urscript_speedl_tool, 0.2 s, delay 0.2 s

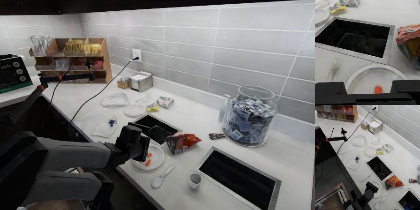R -72 550 511, 33 54 77, 92 1 -40, 24. Camera 575, -1 49 87, 100 2 0

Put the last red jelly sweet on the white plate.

speedl(in_tool([0.150, -0.011, 0.022, 0.00, 0.30, -0.05]), a=5)
rq_move(167)
